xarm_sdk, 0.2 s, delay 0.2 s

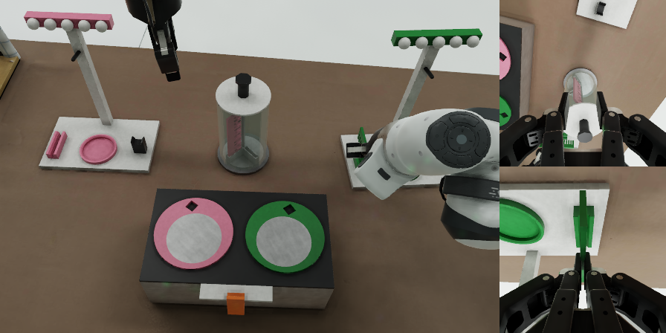R 583 -195 70, 58 8 -81, -13 99 0, 5. L 562 170 272, 7 -5 -100, 95 29 6, 34. Camera 36 4 733, 59 4 -81, 9 -100 1
right.set_servo_cartesian([583.1, -194.9, 70.3, -179.9, 35.7, -172.4])
right.set_gripper_position(49)
left.set_servo_cartesian([562.3, 170.1, 272.1, 176.7, 3.7, 106.9])
left.set_gripper_position(335)

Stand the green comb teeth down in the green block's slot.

right.set_servo_cartesian([591.4, -192.9, 42.2, -179.9, 35.6, -171.8])
right.set_gripper_position(0)
left.set_servo_cartesian([541.6, 163.0, 274.6, 172.0, 23.0, 115.7])
left.set_gripper_position(331)
